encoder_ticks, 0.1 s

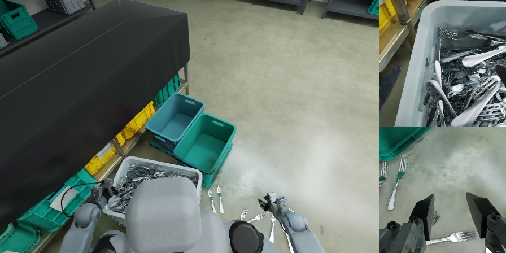R joints -135 45 69 111 46 -16 -19, 255 -481 255, 64 12 -76, 15 -99 -2, 39. L joints 105 -45 -56 -125 -44 36 7, 413 337 361, 77 -20 -61, -26 -97 -1, 101. Camera -107 -56 1471, 62 -4 -79, -10 -99 -3
516,2561,2832,3309,2577,1863,1828,39,3247,1534,1410,621,1544,2456,2125,101

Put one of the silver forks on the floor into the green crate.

502,2567,2832,3269,2572,1881,1806,38,3247,1534,1410,621,1544,2456,2125,101
